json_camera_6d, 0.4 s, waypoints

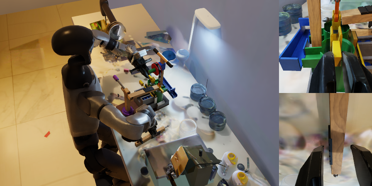R 56 170 1182, 23 54 81, -53 -63 57, 28. L 45 -80 1287, 53 76 -39, -84 40 -36, 8. Camera 1028, 0 -67 -75
{"right": {"position": [0.056, 0.170, 1.182], "rotation": [-0.818, 0.558, -0.139, -0.527, -0.629, 0.572], "gripper": 0.028}, "left": {"position": [0.045, -0.080, 1.287], "rotation": [0.119, -0.520, -0.846, -0.842, 0.399, -0.364], "gripper": 0.008}}

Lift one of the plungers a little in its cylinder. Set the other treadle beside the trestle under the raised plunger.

{"right": {"position": [0.052, 0.173, 1.180], "rotation": [-0.754, 0.655, -0.037, -0.557, -0.610, 0.563], "gripper": 0.028}, "left": {"position": [0.045, -0.080, 1.287], "rotation": [0.119, -0.524, -0.844, -0.848, 0.389, -0.360], "gripper": 0.000}}
